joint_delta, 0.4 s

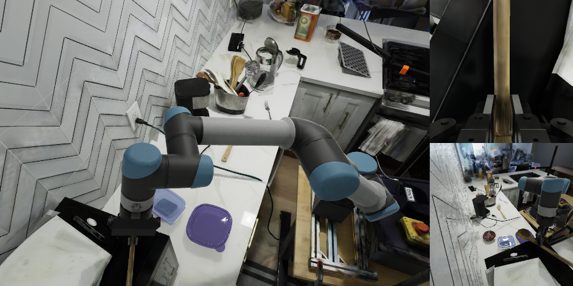R joints -146 -45 30 -91 -80 -83, 604 615 379, 13 30 -94, 86 44 26, 11. Camera 314 770 1093, 23 -59 -78, -93 -37 1

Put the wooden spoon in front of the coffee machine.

R427411634491517460489
